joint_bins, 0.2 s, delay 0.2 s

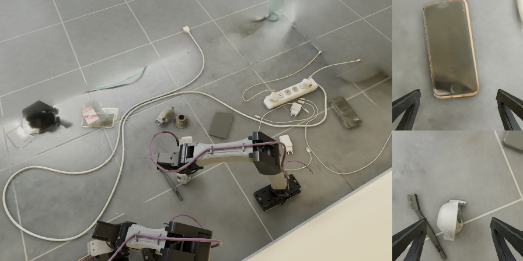R joints 60 113 90 -62 26 79, 261 52 129, 41 -15 -90, -34 -94 0, 77. L joints 54 60 17 -23 -16 -26, 84 446 47, 1 49 -87, 99 -11 -5, 90. Camera -93 178 1090, 43 -20 -88, -43 -90 0

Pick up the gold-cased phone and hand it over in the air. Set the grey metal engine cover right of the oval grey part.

128 130 123 134 128 129 215 128 127 129 126 129 129 255
